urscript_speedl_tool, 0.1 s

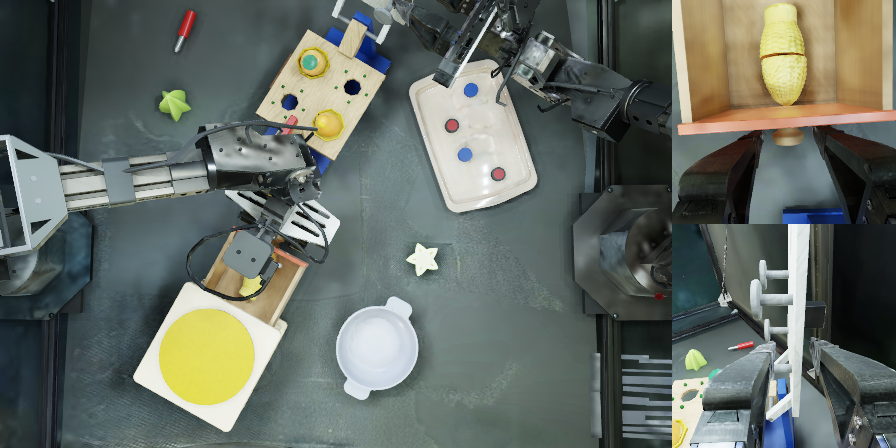R 87 649 322, -86 1 51, 51 10 86, 26. L -85 802 32, -20 91 -37, -88 0 47, 37. Camera 856, 0 100 6, 100 0 0

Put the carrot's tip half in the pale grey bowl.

speedl(in_tool([-0.003, -0.005, -0.092, 0.00, 0.00, 0.00]), a=5) # right
rq_move(148) # right
speedl(in_tool([0.016, -0.002, -0.089, 0.00, 0.00, 0.00]), a=5) # left
rq_move(103) # left
